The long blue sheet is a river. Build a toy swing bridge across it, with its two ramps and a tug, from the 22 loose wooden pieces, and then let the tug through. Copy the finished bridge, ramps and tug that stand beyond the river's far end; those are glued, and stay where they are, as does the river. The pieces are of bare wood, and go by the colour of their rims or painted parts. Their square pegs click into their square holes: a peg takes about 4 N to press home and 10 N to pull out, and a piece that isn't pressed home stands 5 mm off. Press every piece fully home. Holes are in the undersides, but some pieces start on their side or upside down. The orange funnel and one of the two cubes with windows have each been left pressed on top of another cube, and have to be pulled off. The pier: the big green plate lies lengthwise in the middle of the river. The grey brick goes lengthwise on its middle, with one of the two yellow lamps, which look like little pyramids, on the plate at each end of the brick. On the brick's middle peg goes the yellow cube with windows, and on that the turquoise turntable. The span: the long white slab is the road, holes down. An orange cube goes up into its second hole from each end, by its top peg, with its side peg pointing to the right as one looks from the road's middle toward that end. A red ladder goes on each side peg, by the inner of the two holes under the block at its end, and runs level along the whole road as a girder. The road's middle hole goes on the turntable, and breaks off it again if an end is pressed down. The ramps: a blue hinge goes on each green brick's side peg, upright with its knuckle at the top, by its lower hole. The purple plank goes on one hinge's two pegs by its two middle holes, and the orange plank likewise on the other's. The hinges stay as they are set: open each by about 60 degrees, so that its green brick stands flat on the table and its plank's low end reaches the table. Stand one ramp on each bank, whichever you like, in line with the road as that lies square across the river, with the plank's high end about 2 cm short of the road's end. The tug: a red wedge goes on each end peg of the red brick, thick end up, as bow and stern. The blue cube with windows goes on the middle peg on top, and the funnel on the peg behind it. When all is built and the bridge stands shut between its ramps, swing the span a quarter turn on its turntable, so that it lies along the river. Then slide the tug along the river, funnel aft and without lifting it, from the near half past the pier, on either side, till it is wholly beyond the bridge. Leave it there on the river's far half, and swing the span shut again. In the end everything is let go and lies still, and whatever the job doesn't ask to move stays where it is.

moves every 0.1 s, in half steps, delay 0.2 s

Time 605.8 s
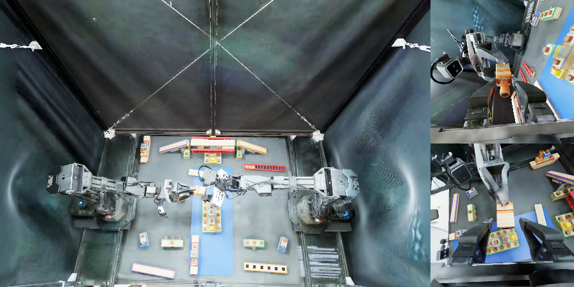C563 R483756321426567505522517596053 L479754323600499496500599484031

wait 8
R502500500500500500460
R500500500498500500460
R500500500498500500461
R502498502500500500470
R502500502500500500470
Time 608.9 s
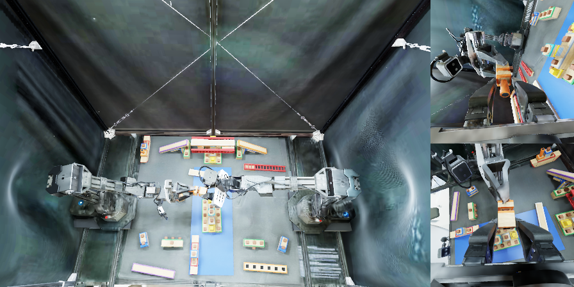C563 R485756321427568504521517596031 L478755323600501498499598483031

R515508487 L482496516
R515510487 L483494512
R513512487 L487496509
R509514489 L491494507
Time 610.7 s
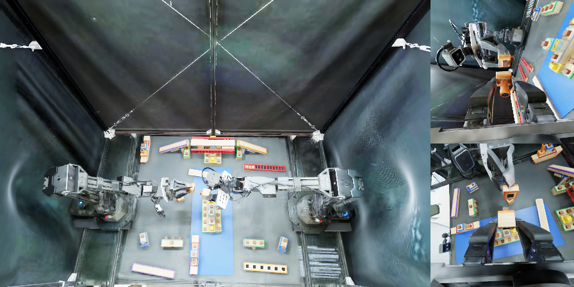C563 R488757319428569504521517596031 L475755326600501500499598482031

L501524468504508526490
L506530456503510530490
L511526451503512530490
L513528445505512537490
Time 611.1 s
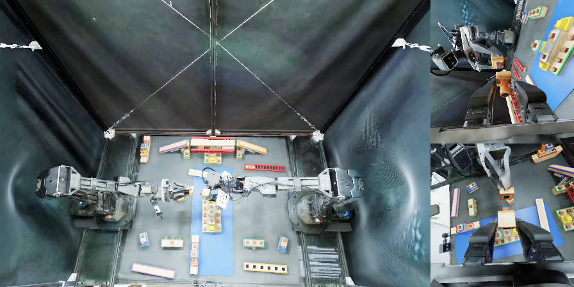C563 R488757319428569504521517596031 L474760321598518496482597483031

L514530439506512541490
L515530427507514549490
L516526421507512553490
L520520416509510557490
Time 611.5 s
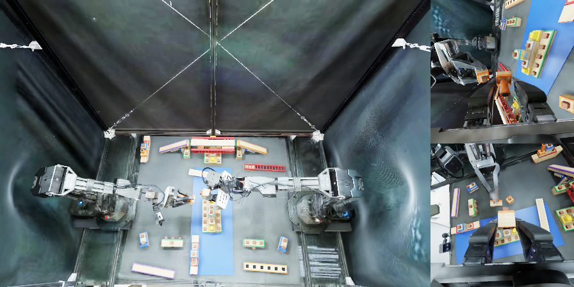C563 R488757319428569504521517596031 L474766313591541491458590487031

L523518408511508557490
L526516398515508558490
L528512392519506556490
L527512382519504554490
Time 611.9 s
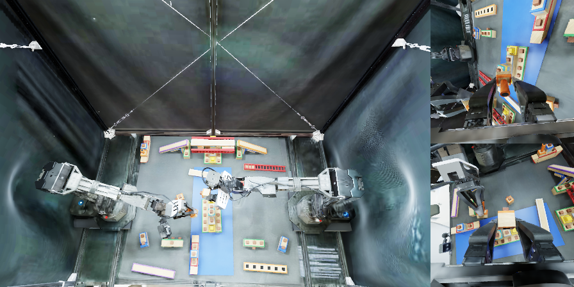C563 R488757319428569504521517596031 L477771298570571490428569493031

L522514374521502554490
L512522371521500554490
L504526372521500552490
L493532387522500548490
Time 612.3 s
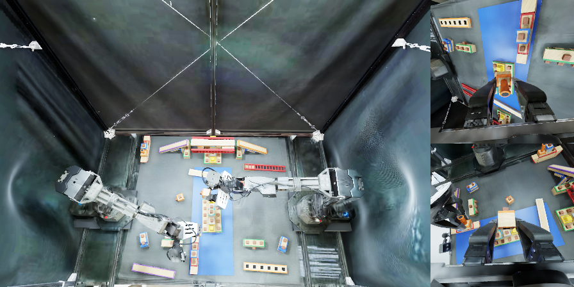C563 R488757319428569504521517596031 L480776278540592500408540499031

L486532398520500544490
L482532418517500536490
L480528432513502531490
L487532451506502521490
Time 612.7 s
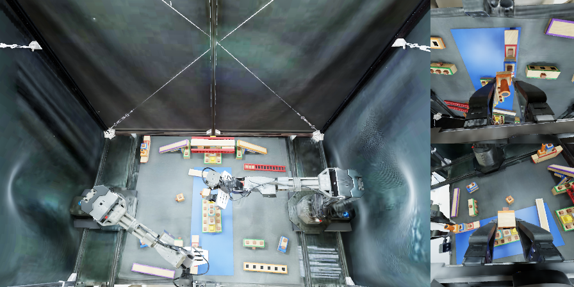C563 R488757319428569504521517596031 L478784262511598513401511501031

L491536465503502512490
L493540473501504506490
L492538481502504504490
L497514490
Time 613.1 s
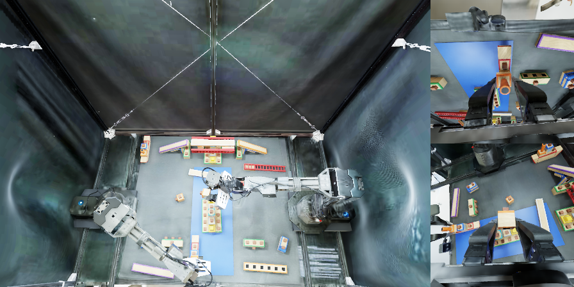C563 R488757319428569504521517596031 L476791256501599517400501501031

L499510494
L496506496
L496504496
L496504498
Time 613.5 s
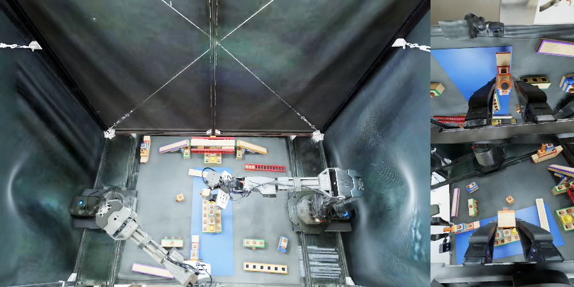C563 R488757319428569504521517596031 L476792255501599517400501501031

L496504498
L498504498
L498504496
L496504496
L498504498
L496504496
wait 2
L500492500
L502492498
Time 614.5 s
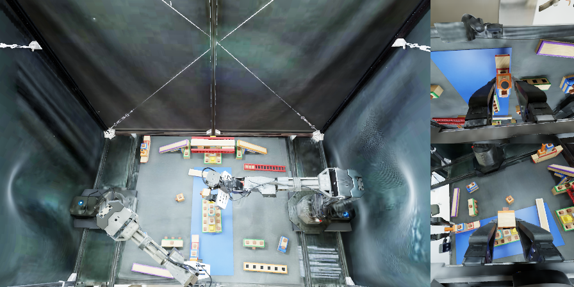C563 R488757319428569504521517596031 L476793255500599517400500501031

L500492498
L502494500
L502494496
L500494498
L502494498
L500496498
L502494498
L502494498
L500496498
L502496500
L502496498
L502496500
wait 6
L503474490498500498490
L508450483496500496490
L508434483497486494490
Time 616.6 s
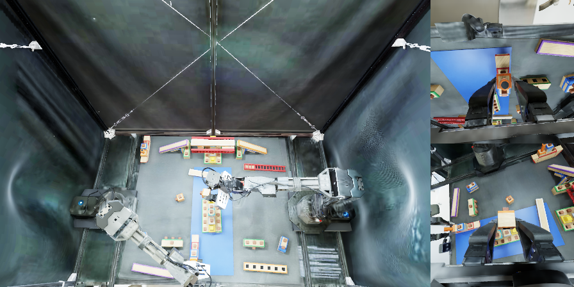C563 R488757319428569504521517596031 L476792255501598517400500502031

L502430482499472492490
L497450488501452490490
L495466493503440488490
L496484500503436488490
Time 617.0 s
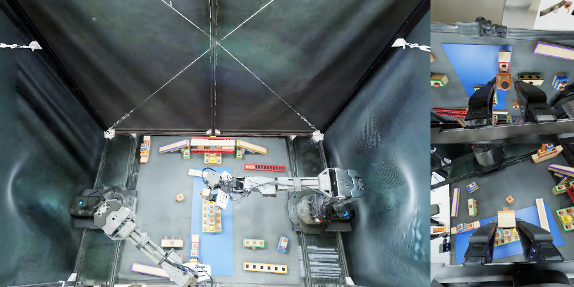C563 R488757319428569504521517596031 L476782252502598517401504486031

L496494502505434486490
L496502504505434486490
L496508500507434487490
L496512502507434487490
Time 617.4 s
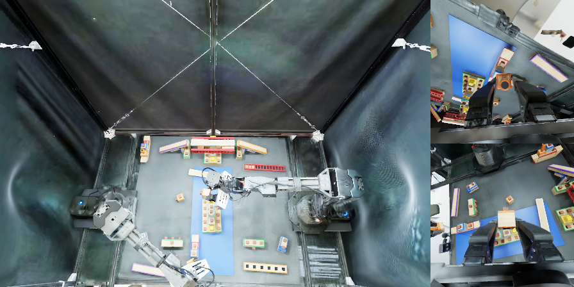C563 R488757319428569504521517596031 L474778252503598521416513448031

L496516502507434487490
L496520502507436487490
L498520500509436487490
L498518500509436485490
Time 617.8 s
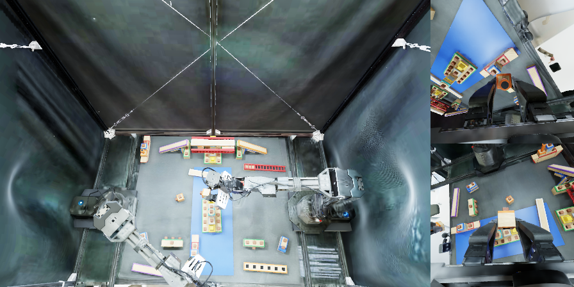C563 R488757319428569504521517596031 L473779252502597526450523417031

L500514500510434483490
L500514498508436481490
L502512498508436481490
L502512498508436481490
